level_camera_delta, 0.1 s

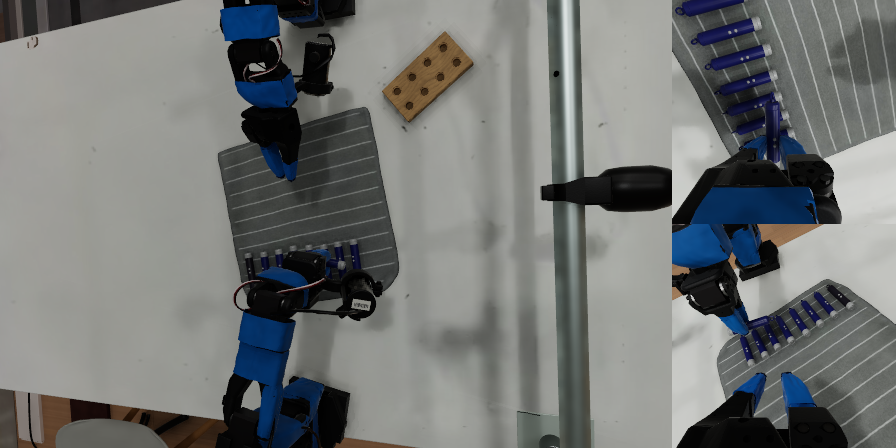R -276 546 32, -3 56 -82, -92 31 25, 14. L -229 592 -88, 2 99 15, 13 -15 98, 12. Camera 665, -34 94 -7, 94 34 0

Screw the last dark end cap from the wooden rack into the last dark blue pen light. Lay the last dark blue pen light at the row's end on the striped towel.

R500498504501500500499 L499504495499456493488
